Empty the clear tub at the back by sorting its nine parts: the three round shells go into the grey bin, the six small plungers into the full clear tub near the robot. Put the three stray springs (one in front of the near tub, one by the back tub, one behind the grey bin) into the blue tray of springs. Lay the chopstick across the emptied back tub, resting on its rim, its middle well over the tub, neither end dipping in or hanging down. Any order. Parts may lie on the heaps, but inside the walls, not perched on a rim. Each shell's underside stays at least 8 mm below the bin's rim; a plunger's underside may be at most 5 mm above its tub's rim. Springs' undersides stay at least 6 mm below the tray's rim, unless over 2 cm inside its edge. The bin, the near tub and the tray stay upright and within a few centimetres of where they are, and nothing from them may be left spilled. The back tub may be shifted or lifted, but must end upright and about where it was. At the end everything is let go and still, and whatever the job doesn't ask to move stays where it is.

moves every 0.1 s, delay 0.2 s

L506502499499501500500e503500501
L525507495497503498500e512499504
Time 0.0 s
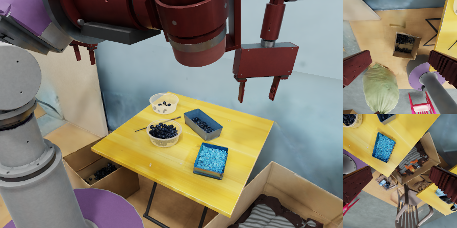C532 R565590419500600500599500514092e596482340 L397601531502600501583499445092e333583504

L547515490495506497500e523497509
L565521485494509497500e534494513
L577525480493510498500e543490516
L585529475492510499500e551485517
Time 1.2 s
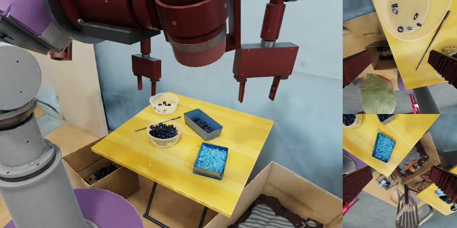C532 R565590419500600500599500514092e596482340 L473636518497600492570496429092e384561517

L527505517506498498500e524481497
L517502509503498498500e514489498
L508500500e505496499
L504499497
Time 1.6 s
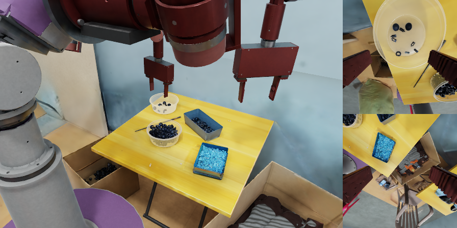C532 R565590419500600500599500514092e596482340 L484640526499600501572502431092e395552517

L503499496
L503499495
L502500495
L501500497
hold
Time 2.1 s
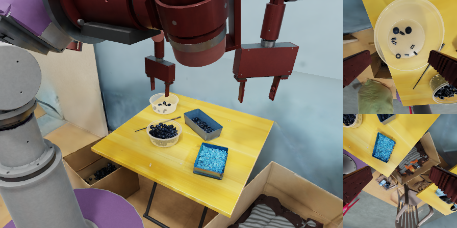C532 R565590419500600500599500514092e596482340 L484639526499600501572502431092e396551517

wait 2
L504502498500502500460
L507504496500504500460
L508504495500504500460
L507504496500504500470
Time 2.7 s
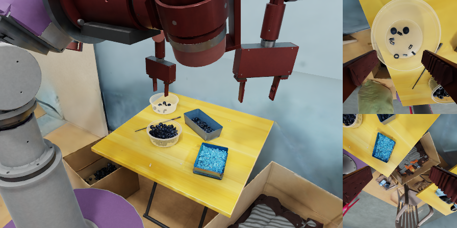C532 R565590419500600500599500514092e596482340 L486640525499600501571501429057e397551516

L506504495500503500487
L505503496500503500500
L505503497
L505503497500502500500
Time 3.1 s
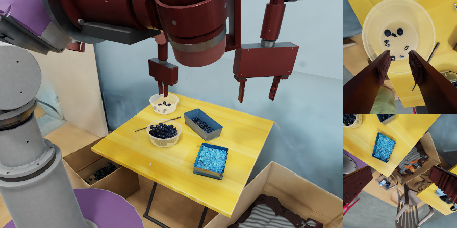C532 R565590419500600500599500514092e596482340 L489641523499600501567501426028e400551514

L504502497
L503502497500502500500
L503502497
L503502498500502500500
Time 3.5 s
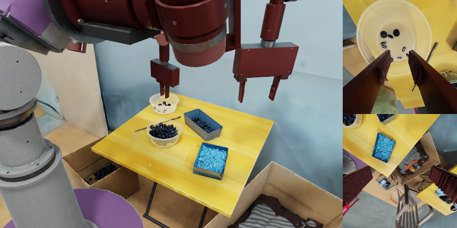C532 R565590419500600500599500514092e596482340 L490642522499600501565501424028e402552512

L502502498
L502501498
L502501498500501500500
L502501499
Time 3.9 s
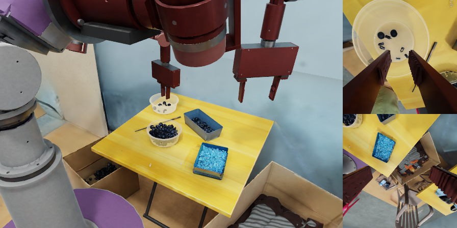C532 R565590419500600500599500514092e596482340 L491643522499600501564501423028e403552511

L502501499
L502501499500501500500
L502502498
L502501498500502500500
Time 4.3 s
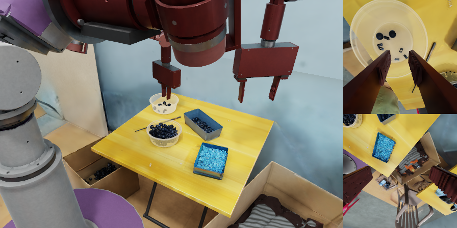C532 R565590419500600500599500514092e596482340 L492644521499600501563501422028e404552510

L502501498
L502501499
L502501499
L502501498500501500500
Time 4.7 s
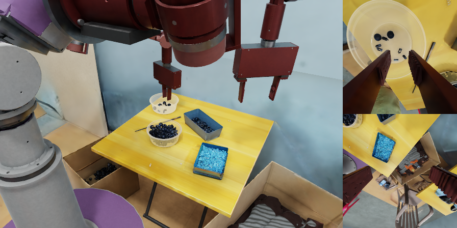C532 R565590419500600500599500514092e596482340 L493644521499600501561501421028e405552509

L502501498
hold
Le501495502
Le501495502
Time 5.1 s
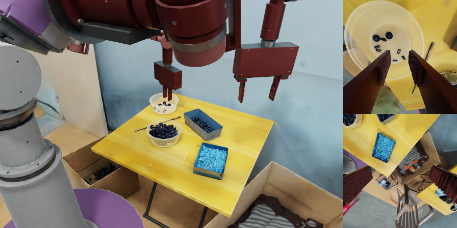C532 R565590419500600500599500514092e596482340 L494644520499600501561501420028e406551509

hold
hold
hold
hold
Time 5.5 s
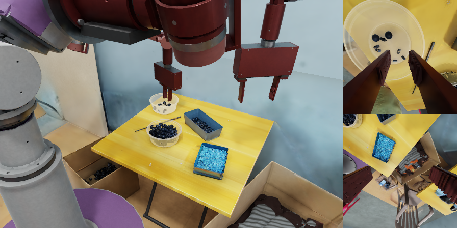C532 R565590419500600500599500514092e596482340 L494645520499600501560501420028e406551509

L499514500e502506495
L497540501e504517484
L495545500e505520481
L497522498e502510490
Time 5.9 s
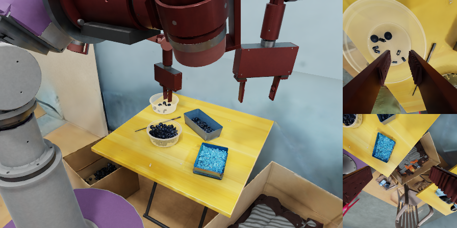C532 R565590419500600500599500514092e596482340 L493652521500600501561501420028e406553507

L499505498
hold
hold
hold
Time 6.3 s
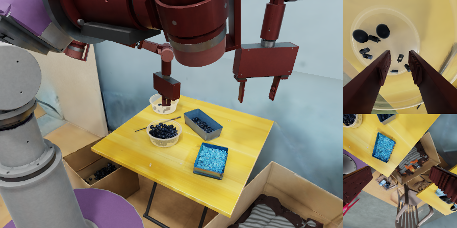C532 R565590419500600500599500514092e596482340 L492658520499600501560502420028e407557504

hold
L500501500
L500502500
L500503500
L500503500
L500502499
L501502499
L500502500
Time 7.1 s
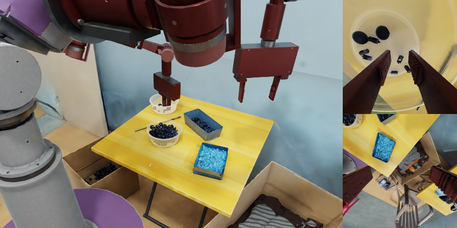C532 R565590419500600500599500514092e596482340 L492659521499600501561501420028e408557503

L500502500
L499502499
hold
L499501499500501500491
